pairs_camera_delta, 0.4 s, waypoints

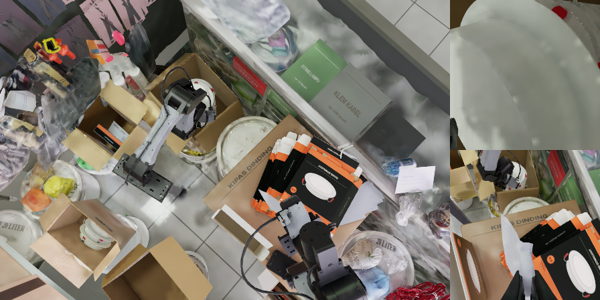R 152 152 835, -26 -47 85, 86 -51 -2, 8. L -137 -192 1520, 2 -53 85, -1 85 53, 97. Camera 1219, 0 -17 -98

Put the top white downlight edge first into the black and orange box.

R: position x=-71 y=+64 z=-15 rotation rx=-4.6 ry=-9.7 rz=-13.0 grip=-8 | L: position x=-1 y=+4 z=+3 rotation rx=-0.5 ry=-0.7 rz=+0.7 grip=+1
